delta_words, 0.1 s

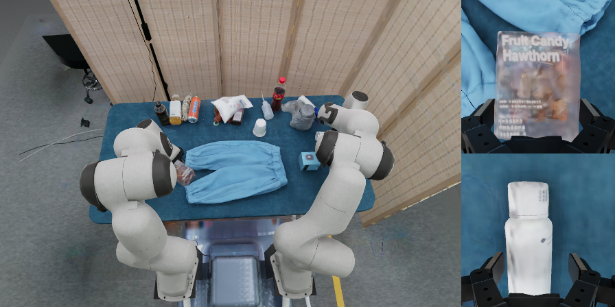R 541 1177 711, 0 100 -1, -5 -1 -100, 68. L -273 1148 511, 23 96 -16, -53 -2 -85, 85. Camera 1216, -1 89 46, 100 1 0

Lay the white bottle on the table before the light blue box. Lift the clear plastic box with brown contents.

R left 1 down 12 away 7 tipaway 1 close 1 L left 2 down 8 away 3 tipaway 1 cw 1
